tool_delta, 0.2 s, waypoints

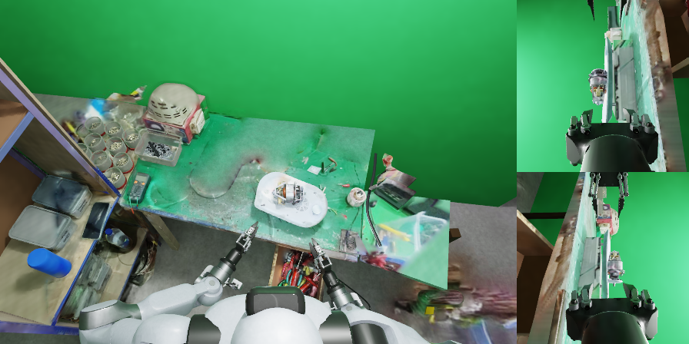R 223 1201 344, -39 0 92, 0 -100 0, 61. L 10 1195 408, 57 1 82, 0 100 -1, 61. Camera 1282, 1 88 48, 100 -1 0

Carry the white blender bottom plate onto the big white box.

done
